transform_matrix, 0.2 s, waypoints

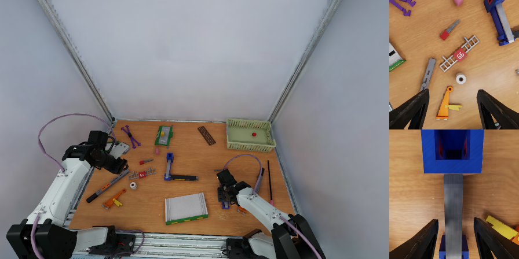R 218 -216 31, 25 1 -97, 4 -100 0, 42. L 287 291 201, 31 -14 -94, -42 -91 0, 56. Camera -51 -64 895, 63 2 -77, 3 -100 0
right matrix: 0.969 0.036 0.245 0.218 0.034 -0.999 0.010 -0.216 0.246 -0.001 -0.969 0.031; gripper: 0.042
left matrix: 0.852 -0.424 0.306 0.287 -0.399 -0.906 -0.144 0.291 0.339 0.000 -0.941 0.201; gripper: 0.056

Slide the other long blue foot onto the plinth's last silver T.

right matrix: 0.967 0.040 0.250 0.220 0.036 -0.999 0.021 -0.214 0.251 -0.012 -0.968 0.033
left matrix: 0.852 -0.424 0.306 0.287 -0.399 -0.906 -0.144 0.291 0.338 0.000 -0.941 0.201; gripper: 0.057
